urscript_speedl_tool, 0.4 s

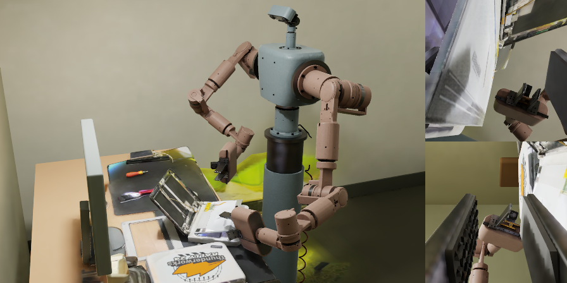R 22 751 1674, -31 -1 -95, 0 100 -1, 24. L 50 803 1395, -53 25 81, -35 -94 6, 56. Camera 873, 0 34 94, 100 0 0

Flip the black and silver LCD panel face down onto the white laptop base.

speedl(in_tool([0.000, 0.000, 0.000, 0.00, 0.00, 0.00]), a=5) # right
rq_move(178) # right
speedl(in_tool([-0.001, -0.010, -0.040, 0.00, 0.00, 0.00]), a=5) # left
rq_move(82) # left
